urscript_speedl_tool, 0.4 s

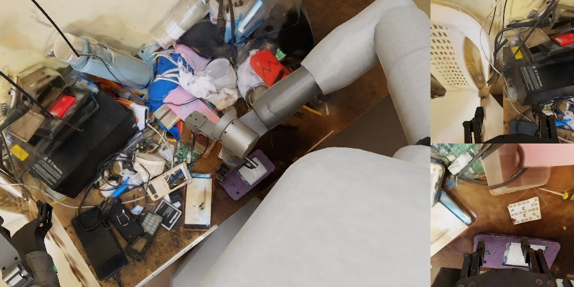R 40 905 224, 0 100 -1, 64 0 77, 53. L -372 705 73, -53 60 60, 75 1 66, 72. Camera 940, 0 95 31, 100 0 0

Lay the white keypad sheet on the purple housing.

speedl(in_tool([0.031, 0.026, 0.000, 0.00, 0.00, -0.20]), a=5) # right
rq_move(70) # right
speedl(in_tool([0.000, 0.000, 0.000, 0.00, 0.00, 0.00]), a=5) # left
rq_move(0) # left
